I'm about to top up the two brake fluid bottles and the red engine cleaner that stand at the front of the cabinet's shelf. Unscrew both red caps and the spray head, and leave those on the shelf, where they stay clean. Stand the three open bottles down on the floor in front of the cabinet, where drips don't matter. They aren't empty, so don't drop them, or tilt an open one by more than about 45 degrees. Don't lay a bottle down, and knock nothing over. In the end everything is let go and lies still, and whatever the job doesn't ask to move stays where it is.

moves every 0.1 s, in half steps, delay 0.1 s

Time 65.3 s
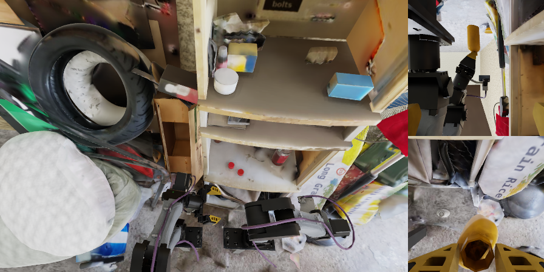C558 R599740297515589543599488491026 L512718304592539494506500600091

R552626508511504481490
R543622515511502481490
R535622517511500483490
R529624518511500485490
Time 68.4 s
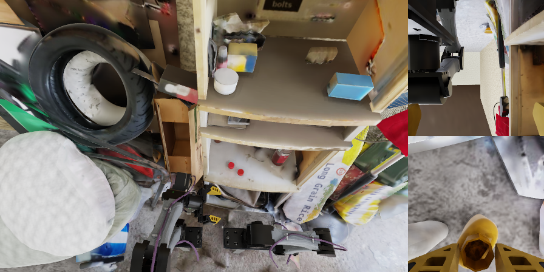C558 R591842295510587548597503474026 L512718304592539494506500600091

R498500504
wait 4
R498504502
R500508502
R500508502
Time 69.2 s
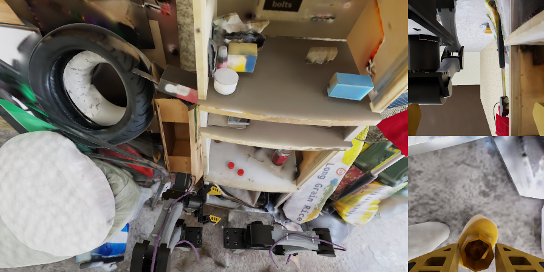C558 R591842295510587549596504474026 L512718304592539494506500600091

R500508500
R498508500498498500524
R498508500498498500524
R498508498498498500520
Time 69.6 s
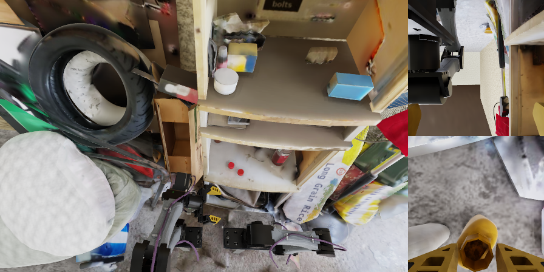C558 R591842295510586549596504473037 L512718304592539494506500600091

R496504498
R498504498
R498504498
R500482496
R502458494496496498500
R498416494498494498500
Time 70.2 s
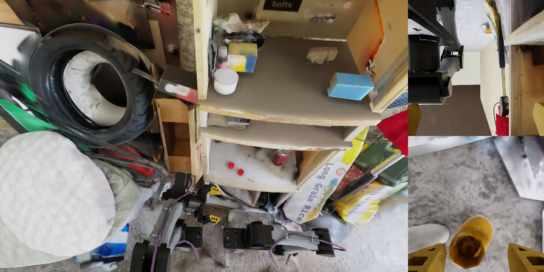C558 R590842295510586550596505474047 L512718304592539494506500600091

R509380493498492494500
R520352497501486492500
R522340502501482492500
R503334508502478500500
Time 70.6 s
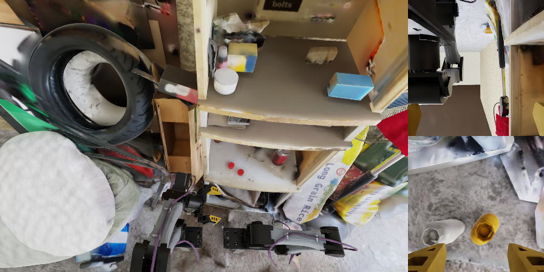C558 R589824295507586551597507476047 L512718304592539494506500600091

R483332511503478508500
R467336512503482516500
R455340515503484520500
R445346514502488524500
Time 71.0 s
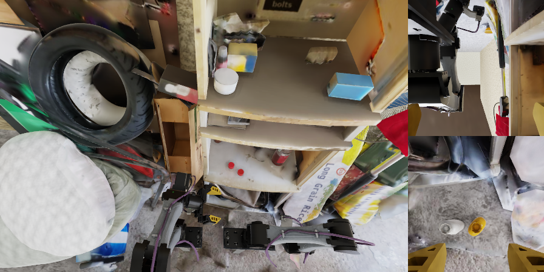C558 R592797296505585552598506481047 L512718304592539494506500600091

R439350514502490526500
R435352509502492528500
R433352509502494530500
R433348513504496528500
